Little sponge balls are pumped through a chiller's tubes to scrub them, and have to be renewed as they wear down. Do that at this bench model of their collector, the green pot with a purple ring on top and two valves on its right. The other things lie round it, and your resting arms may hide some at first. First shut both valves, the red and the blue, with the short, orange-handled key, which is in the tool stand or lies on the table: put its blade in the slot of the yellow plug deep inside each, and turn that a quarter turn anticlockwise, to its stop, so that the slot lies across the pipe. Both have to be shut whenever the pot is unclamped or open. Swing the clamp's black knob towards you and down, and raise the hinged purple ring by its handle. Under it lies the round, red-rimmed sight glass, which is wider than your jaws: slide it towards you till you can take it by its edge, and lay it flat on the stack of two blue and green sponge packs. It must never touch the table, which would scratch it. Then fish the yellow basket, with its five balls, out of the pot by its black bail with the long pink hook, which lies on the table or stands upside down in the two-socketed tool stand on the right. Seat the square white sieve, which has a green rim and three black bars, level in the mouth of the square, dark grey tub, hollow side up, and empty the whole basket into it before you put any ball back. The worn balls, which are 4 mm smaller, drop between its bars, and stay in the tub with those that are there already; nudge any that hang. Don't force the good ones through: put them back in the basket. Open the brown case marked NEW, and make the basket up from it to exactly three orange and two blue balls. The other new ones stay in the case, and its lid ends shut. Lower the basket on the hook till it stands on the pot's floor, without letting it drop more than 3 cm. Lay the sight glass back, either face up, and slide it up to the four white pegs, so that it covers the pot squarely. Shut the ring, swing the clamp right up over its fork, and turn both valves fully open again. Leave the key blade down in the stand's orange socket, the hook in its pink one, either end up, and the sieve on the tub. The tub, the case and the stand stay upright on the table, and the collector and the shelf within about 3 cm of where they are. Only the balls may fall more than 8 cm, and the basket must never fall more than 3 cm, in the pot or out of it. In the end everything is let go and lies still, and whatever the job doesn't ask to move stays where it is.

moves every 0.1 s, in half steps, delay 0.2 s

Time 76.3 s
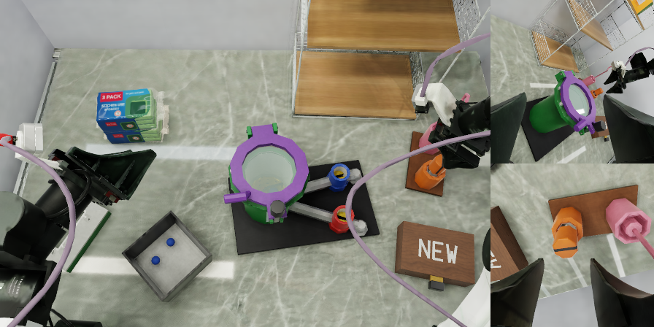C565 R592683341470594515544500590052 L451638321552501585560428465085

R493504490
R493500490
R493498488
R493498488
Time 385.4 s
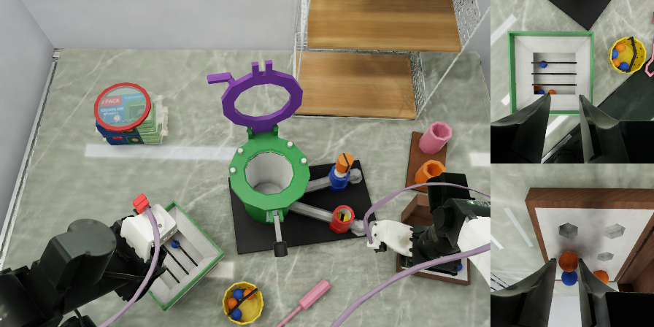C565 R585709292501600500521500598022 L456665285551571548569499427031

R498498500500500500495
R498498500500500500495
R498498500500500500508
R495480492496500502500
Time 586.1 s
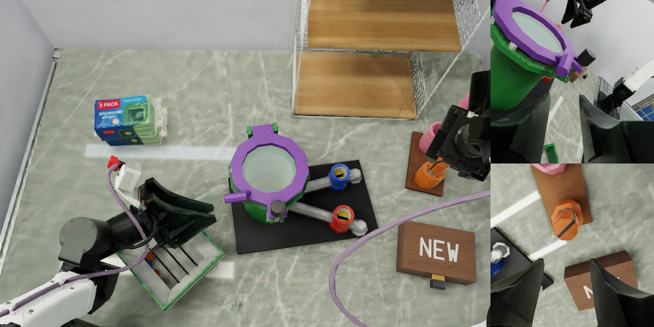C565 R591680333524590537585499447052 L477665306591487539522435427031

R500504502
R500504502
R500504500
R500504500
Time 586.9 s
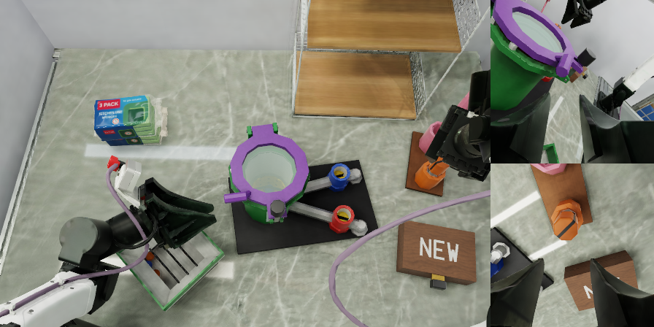C565 R591680333524590537585499447052 L477665306591487539522435427031

R500504502
hold
R500504500
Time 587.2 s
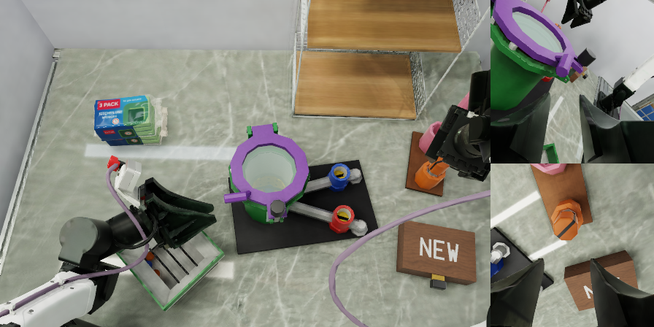C565 R591680333524590537585499447052 L477665306591487539522435427031

done
